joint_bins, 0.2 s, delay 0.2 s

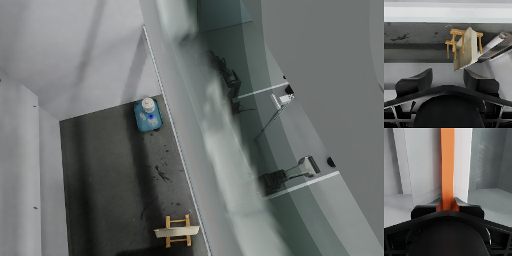R joints -1 98 -144 0 41 90, 427 -306 565, 98 -3 20, -20 1 98, 18. L joints -1 65 -64 -1 39 1, 340 287 225, 83 -2 -56, 3 100 0, 58. Camera 522 328 1325, -13 -37 -92, -94 33 0

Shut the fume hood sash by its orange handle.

128 128 128 128 128 128 39 150 148 136 87 109 179 0
